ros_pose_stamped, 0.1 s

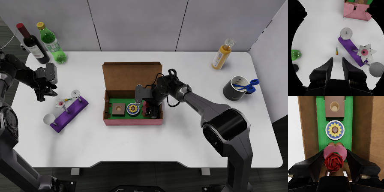R 346 -27 56, 0 30 -95, 100 -2 -1, 60. L 386 374 118, 10 -27 -96, -97 -23 -4, 28. Camera -7 -13 853, 45 1 -89, 2 -100 0
right_pose: {position: {x: 0.3455, y: -0.0265, z: 0.0564}, orientation: {x: -0.706, y: -0.692, z: -0.106, w: 0.107}}
right_gripper: {position: 0.0601}
left_pose: {position: {x: 0.3857, y: 0.3740, z: 0.1181}, orientation: {x: 0.774, y: -0.616, z: 0.126, w: 0.076}}
left_gripper: {position: 0.0281}

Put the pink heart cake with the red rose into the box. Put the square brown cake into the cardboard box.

right_pose: {position: {x: 0.3438, y: -0.0231, z: 0.0523}, orientation: {x: -0.704, y: -0.693, z: -0.108, w: 0.111}}
right_gripper: {position: 0.0560}
left_pose: {position: {x: 0.3904, y: 0.3784, z: 0.0940}, orientation: {x: 0.774, y: -0.613, z: 0.131, w: 0.094}}
left_gripper: {position: 0.0275}
